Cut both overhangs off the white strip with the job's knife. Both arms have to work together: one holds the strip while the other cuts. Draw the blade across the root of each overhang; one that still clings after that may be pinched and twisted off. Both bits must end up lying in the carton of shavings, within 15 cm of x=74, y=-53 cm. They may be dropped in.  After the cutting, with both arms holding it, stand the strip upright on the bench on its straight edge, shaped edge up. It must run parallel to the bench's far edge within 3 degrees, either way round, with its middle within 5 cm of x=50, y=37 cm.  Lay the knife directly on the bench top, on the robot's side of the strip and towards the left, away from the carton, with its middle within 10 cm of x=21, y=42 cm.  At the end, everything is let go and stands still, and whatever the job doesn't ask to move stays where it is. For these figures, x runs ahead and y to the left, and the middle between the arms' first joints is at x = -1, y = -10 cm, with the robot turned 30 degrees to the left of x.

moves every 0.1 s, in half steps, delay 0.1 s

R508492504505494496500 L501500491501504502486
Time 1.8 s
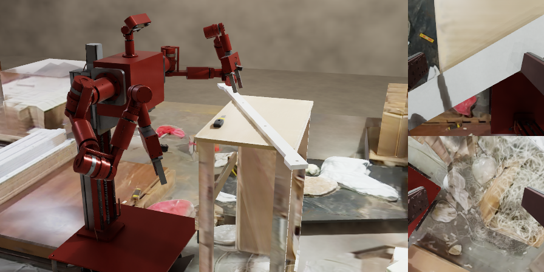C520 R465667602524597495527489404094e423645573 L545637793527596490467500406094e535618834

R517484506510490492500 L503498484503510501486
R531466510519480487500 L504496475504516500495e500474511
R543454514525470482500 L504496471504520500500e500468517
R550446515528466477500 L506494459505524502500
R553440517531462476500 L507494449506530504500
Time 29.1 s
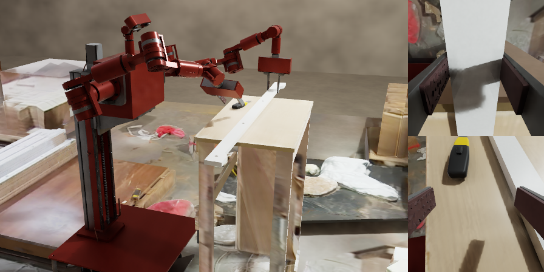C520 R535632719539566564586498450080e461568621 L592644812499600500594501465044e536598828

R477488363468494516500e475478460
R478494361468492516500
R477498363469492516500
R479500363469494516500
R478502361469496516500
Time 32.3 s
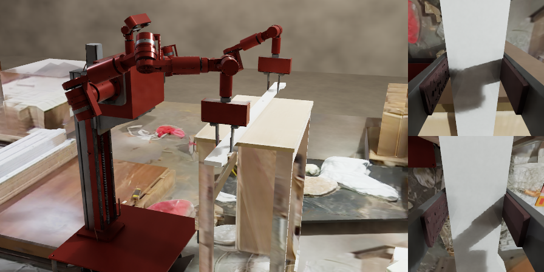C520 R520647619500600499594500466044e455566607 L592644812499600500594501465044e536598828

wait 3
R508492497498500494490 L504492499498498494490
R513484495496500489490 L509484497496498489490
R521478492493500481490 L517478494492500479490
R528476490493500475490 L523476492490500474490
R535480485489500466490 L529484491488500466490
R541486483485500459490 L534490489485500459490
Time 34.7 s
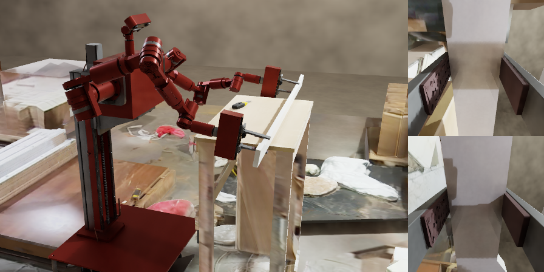C520 R558637605594511468511401496044e459569611 L622636800594511466511401497044e500653864

R512508493494500485490 L511510494494500485490
R509516497497500492490 L509518495497500492490
R508516497e506528487 L508518497
R503518497e503522484 L504516499
R500508496 L503508501
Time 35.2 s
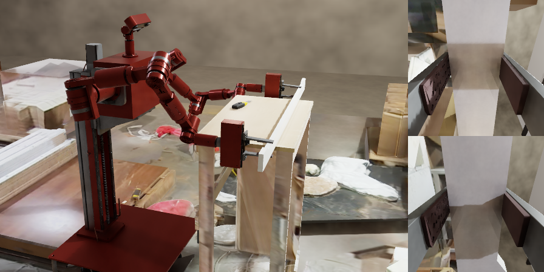C520 R561640604595500467500400500044e463580610 L625640799594500467500400500044e496664855

hold
hold
hold
R500500500500500500528 L500502500500500500529
R500500500500500500528 L500500500500500500529
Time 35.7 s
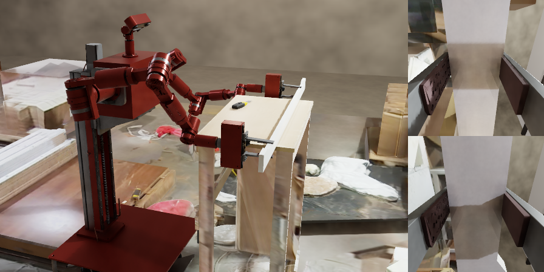C520 R561640604595500467500400500050e463581609 L625640799594500467500400500050e496664854

R500500500500500500521 L500500500501500502522
hold
hold
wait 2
R485500506 L485500506
R471500509 L472500510
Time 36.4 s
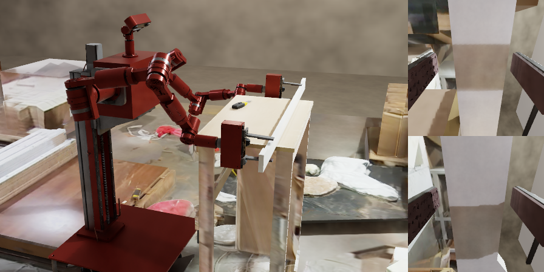C520 R560640604594500467499400500071e463580609 L624641800594501467501400500072e494664856

R454500515 L455504517
R439500520 L440502522
R451500518 L449504519
R464500513 L462504514
R483498506 L481502507
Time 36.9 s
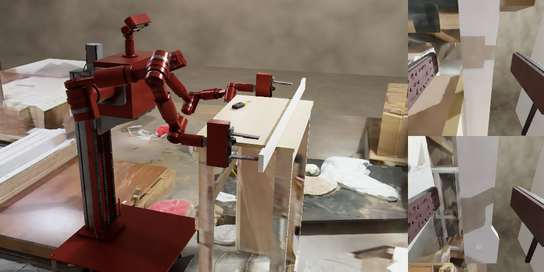C520 R547640607594500466500400500071e463579609 L612641804594501467501400500072e486665861

L496502501e493508494
Le497506492
hold
hold
hold
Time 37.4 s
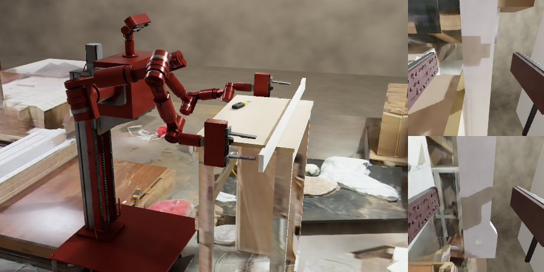C520 R547640608594500467500400500071e463578609 L612641805594501467501400500072e484666861

hold
hold
hold
hold
hold
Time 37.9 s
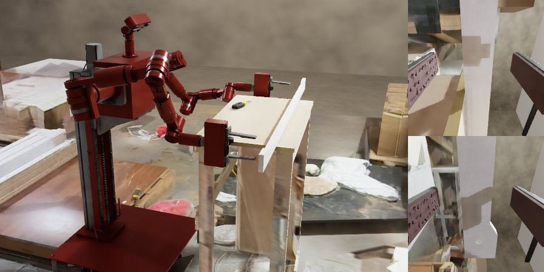C520 R547640608594500467500400500071e463578609 L612641805594501467501400500072e484666861

hold
hold
hold
hold
hold
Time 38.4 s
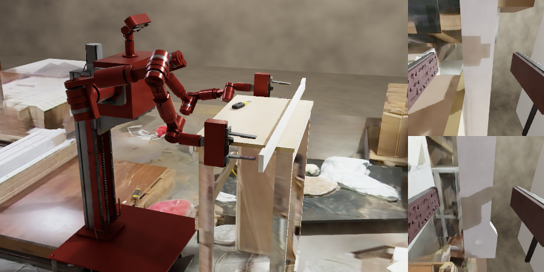C520 R547640608594500467500400500071e463578609 L612641805594501467501400500072e484666861

done
